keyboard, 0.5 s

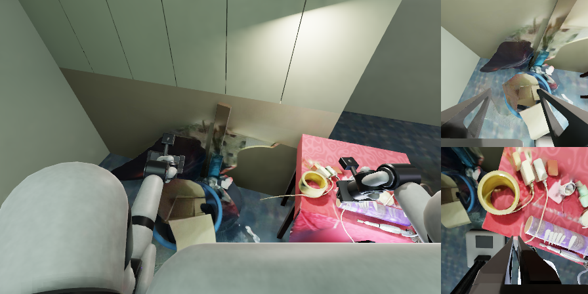R 414 615 356, -2 94 34, 100 1 3, 8. L -218 619 525, -11 66 74, 98 21 -4, 89. Base. Camera 712, 0 72 69, 100 0 0

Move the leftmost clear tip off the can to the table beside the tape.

R> a16 f46 s5 k7 x2
